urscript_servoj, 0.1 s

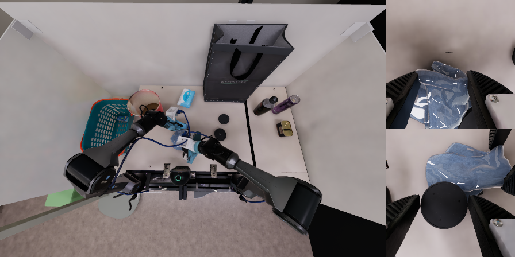R joints 50 87 -49 17 34 -34, 186 9 62, 12 41 -90, 96 -28 0, 73. L joints -29 100 -64 -23 46 -4, 298 49 46, 8 -37 -93, -20 -92 35, 67. Camera 110 -25 690, 28 0 -96, 1 -100 0
servoj([0.8785, 1.5265, -0.8612, 0.2947, 0.5906, -0.5963]) # right
rq_move(57) # right
servoj([-0.4979, 1.7525, -1.1245, -0.3952, 0.8036, -0.0710]) # left
rq_move(73) # left

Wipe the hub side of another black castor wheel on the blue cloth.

servoj([0.7626, 1.5837, -0.9322, 0.3392, 0.6568, -0.7215]) # right
rq_move(106) # right
servoj([-0.5001, 1.7772, -1.1159, -0.3937, 0.8116, -0.0681]) # left
rq_move(133) # left
